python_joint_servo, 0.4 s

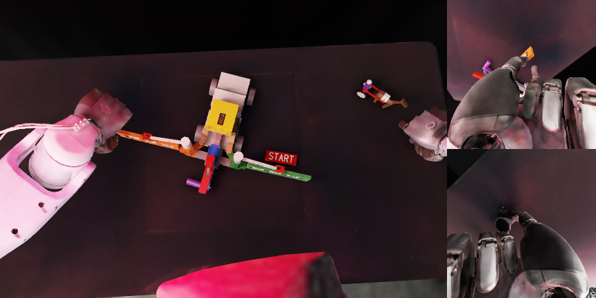R joints 112 -67 -65 83 -114 -14 -2, 403 -467 16, 7 -30 -95, -98 -21 -1, 14, tips -48 -78 196, -45 -100 196, -28 -75 101, -8 -76 93, 11 -84 84. L joints 86 -60 -6 99 -119 22 -3, 477 226 134, 8 18 -98, 94 -34 1, 17, tips -45 82 193, -44 106 191, -28 79 97, -7 80 91, 12 87 82. Camera 240 24 946, 20 -2 -98, -11 -99 0
right.servo_j([1.953, -1.173, -1.140, 1.450, -1.993, -0.242, -0.033])
right.gripper.move(0.014)
right.move_thumb(-0.048, -0.078, 0.196)
right.move_index(-0.045, -0.100, 0.196)
right.move_middle(-0.028, -0.075, 0.101)
right.move_ring(-0.008, -0.076, 0.093)
right.move_little(0.011, -0.084, 0.084)
left.servo_j([1.496, -1.049, -0.110, 1.734, -2.078, 0.389, -0.050])
left.gripper.move(0.017)
left.move_thumb(-0.045, 0.082, 0.193)
left.move_index(-0.044, 0.106, 0.191)
left.move_middle(-0.028, 0.079, 0.097)
left.move_ring(-0.007, 0.080, 0.091)
left.move_little(0.012, 0.087, 0.082)

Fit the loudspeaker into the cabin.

right.servo_j([2.068, -1.247, -1.155, 1.525, -2.034, -0.185, 0.013])
right.gripper.move(0.000)
left.servo_j([1.505, -1.049, -0.089, 1.711, -2.003, 0.414, 0.011])
left.gripper.move(0.018)
left.move_thumb(-0.045, 0.083, 0.193)
left.move_middle(-0.028, 0.079, 0.096)
